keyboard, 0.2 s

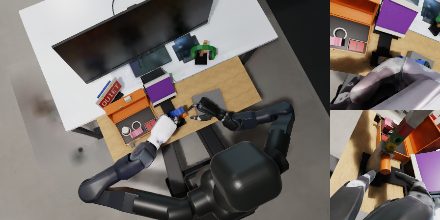R 123 1351 249, -88 44 -17, -40 -50 77, 32, tips 16 91 171, 17 140 186, 0 92 117, -19 97 120, -36 104 117. L 5 1174 175, 2 90 43, 74 -31 60, 81, tips -7 74 167, -6 167 175, 10 97 113, 24 100 112, 41 104 109. Camera 1456, 0 98 20, 100 0 0

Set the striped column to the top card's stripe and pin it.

R> z7 L> a5 f3 s3 k2 q2 l7 z5
